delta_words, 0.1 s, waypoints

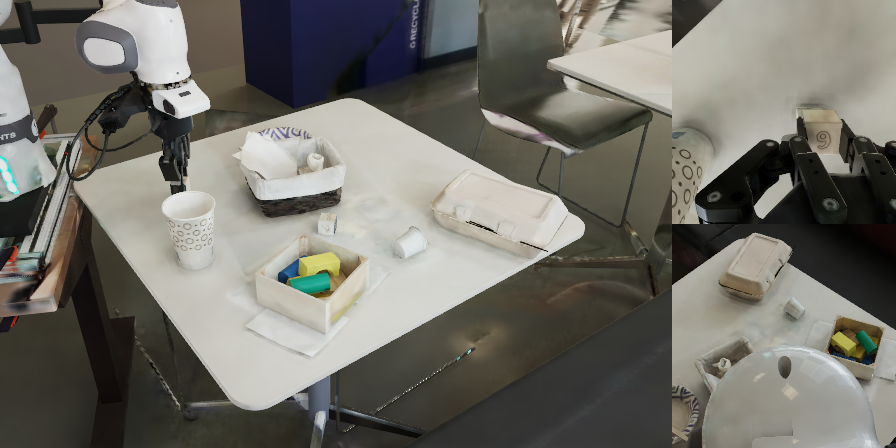R -291 620 1034, -1 100 0, 2 0 100, 31. Camera 684, 0 57 82, 100 -1 0

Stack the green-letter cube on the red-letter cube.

R right 7 up 4 near 2 tipaway 0 close 31
